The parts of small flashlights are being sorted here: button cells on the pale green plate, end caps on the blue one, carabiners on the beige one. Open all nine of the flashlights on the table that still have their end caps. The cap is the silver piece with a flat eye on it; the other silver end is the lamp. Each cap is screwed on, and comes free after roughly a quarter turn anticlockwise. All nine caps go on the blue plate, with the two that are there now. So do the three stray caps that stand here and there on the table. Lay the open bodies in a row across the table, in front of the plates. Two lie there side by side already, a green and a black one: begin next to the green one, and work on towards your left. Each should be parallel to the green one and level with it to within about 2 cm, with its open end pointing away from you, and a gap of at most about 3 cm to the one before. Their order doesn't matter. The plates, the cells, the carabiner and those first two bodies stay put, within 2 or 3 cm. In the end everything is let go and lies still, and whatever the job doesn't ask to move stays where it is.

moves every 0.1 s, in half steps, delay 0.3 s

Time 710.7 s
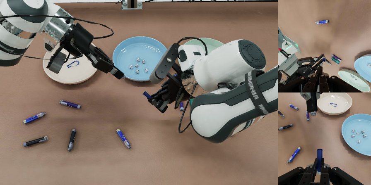C557 R514692368450584522548506587012e612565303 L491673375574559469490556582003e390574306

R525490519471548485490 L509540600550530496497
R523496517473548485490 L512544608550528498497
R523504519473548485490 L514546613552526500497
R516504515480534489490 L513540587540518503497
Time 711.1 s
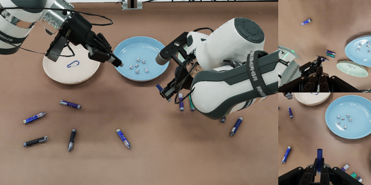C557 R523692373462591517567514573012e610563299 L490672385573563473503537593003e390577309

R516508515482534487490 L515544587540516505497
R516514515482536485490 L515548591544516508497
R512516514486532486490 L511542580540514509497
R507522516489532484490 L511554584540510511497
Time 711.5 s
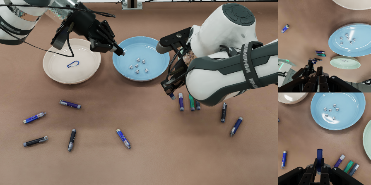C557 R526692375472595512582518554012e606562296 L491675399572567479514515598003e392586314

R507530516487534482490 L511564588544510514497
R505532516489530484490 L509562580540508513497
R503536520489532482490 L510578570539506515497
R503538522489536480490 L508592564541502519497
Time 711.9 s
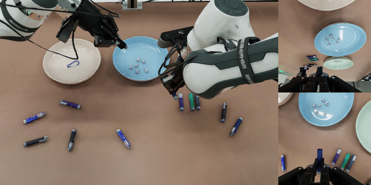C557 R529693375478597508590517540012e604563295 L492679408569571487518500598003e395591316

R503536520491532482490 L504586552537502517497
R501536522493534480490 L503590538535500517497
R503538520493538478490 L499592528531500519497
R503550520495534478490 L495592520523500515497
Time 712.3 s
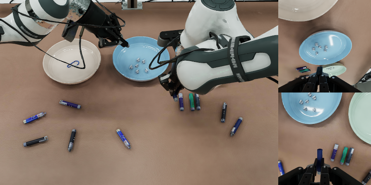C557 R530696375487599503597512522012e600565296 L494689417564577501519483597003e400598317

R503558520497528480490 L492590512518502513497
R501554520498518486490 L490566508512504508497
R503556520500510490490 L490552510510504508497
R505552520502506492490 L492540512508504506497
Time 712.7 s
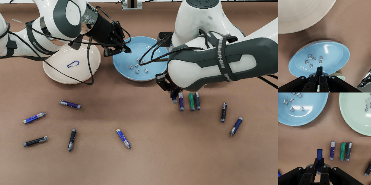C557 R530699376494600500600506507012e596569297 L495699419560579510518475595003e403602317

R505548520502504492490 L496532512508504504497
R503540520504504494490 L496528514508504504497
R499536520504504494490 L497524516510504504497
R499534520506502496490 L497520516510504504497
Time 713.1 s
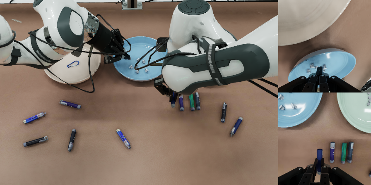C557 R530705376497600498600503503012e593573299 L494706419559580511518474595003e404605318

R499534520506502496490 L499516516508504504497
R499532520506502496490 L500516514508504504497
R499534518506502496490 L500516514508504504497
R499536518506502496490 L500516514508504504497
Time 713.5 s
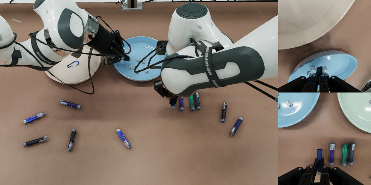C557 R530709376498600497600502502012e592575301 L494707419558580511518474595003e404605318

R499532520506502496490 L500516514508504504497
R499526520506502496490 L500516514508504504497
R497520520506502496490 L500516512508504504497
R497518520506502496490 L500518512508504504497
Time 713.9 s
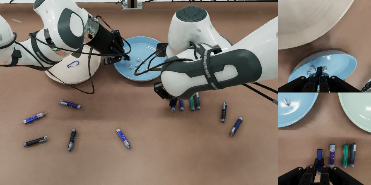C557 R531711376498600497600502502012e592576301 L494707419558580511518474595003e404606318

R499516518506502496490 L500516512506504502497
R499518518506502496490 L500514510506504502497
R499518516506502496490 L502510510506502502497
R499518516506502496490 L500510510506502502497
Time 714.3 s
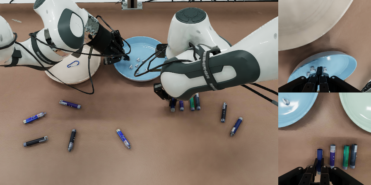C557 R530711376498600497600502502012e592576302 L493708419558581511519473594003e404606318

R499518516506502496490 L500508508506502502497
R499518516506502496490 L502508508506502502497
R499518516506502496490 L502508508506502502497
R500516514504502496490 L502510508506502502497
R500512512 L502510506504502502497
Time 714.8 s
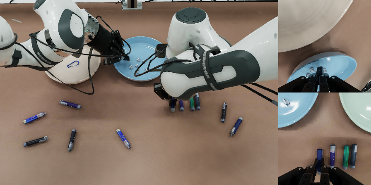C557 R530712376498600498600502502012e591577302 L493708419558581511519473594003e404607318

R498506508 L502510506504504502497
R500502506 L502510506504504502497
R502498504 L502510506504504502497
R502498504 L502510506504504502497
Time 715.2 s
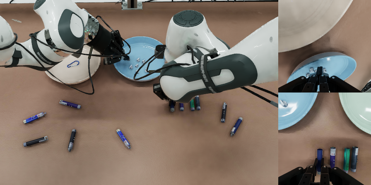C557 R530714378500600499600500502012e591578303 L493708420558581512519473594003e404607318

R502498502 L502510506504504502497
L502508504
L502504504
L502502502
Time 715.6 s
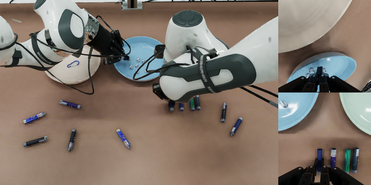C557 R530714378500600499600500502012e591578303 L493709420558581512520472594003e404607318

R502498502
hold
hold
hold
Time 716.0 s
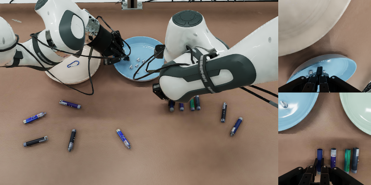C557 R530714378500600500600500501012e591578303 L493710421557581512521471594003e404608318

hold
hold
hold
R502500500500500500514 L498498500500498500522
